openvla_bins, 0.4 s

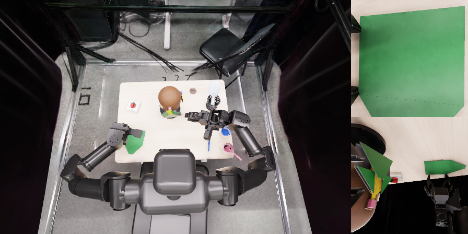R 78 1 1149, -87 -7 48, -42 -41 -81, 35. L -358 129 1294, -15 31 94, -17 93 -33, 73. Camera 1270, 1 -33 -94

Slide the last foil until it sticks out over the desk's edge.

128 128 128 128 128 128 82 167 130 128 128 150 189 178
